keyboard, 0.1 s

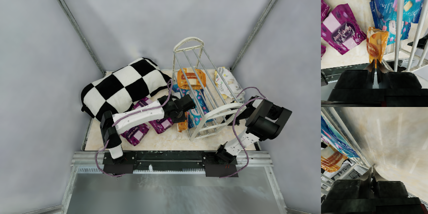R 377 805 323, -59 80 12, 75 60 -29, 5. L 91 682 303, 25 89 39, 95 -30 5, 4. Camera 856, -3 87 49, 100 4 0

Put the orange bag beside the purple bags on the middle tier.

R> x1 L> a1 w1 x4
